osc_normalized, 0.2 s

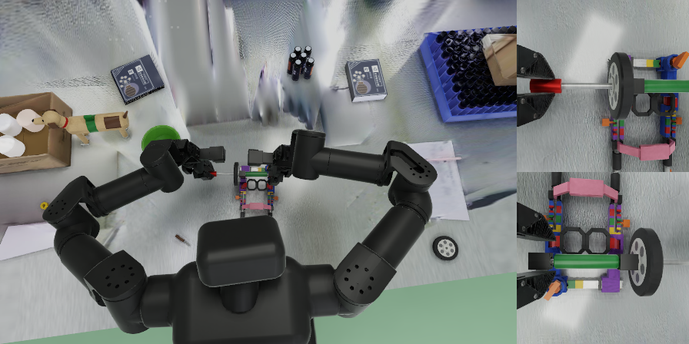R 380 -94 103, 1 25 -97, 100 -5 0, 37. L 391 125 108, -2 -27 -96, -100 5 0, 18. Camera 43 -41 1224, 30 -1 -96, -4 -100 -1

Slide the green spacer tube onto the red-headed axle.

[-0.003, 0.004, -0.002, -0.007, -0.006, 0.007, 1.00, 0.000, 0.000, 0.000, 0.000, 0.000, 0.000, 1.00]
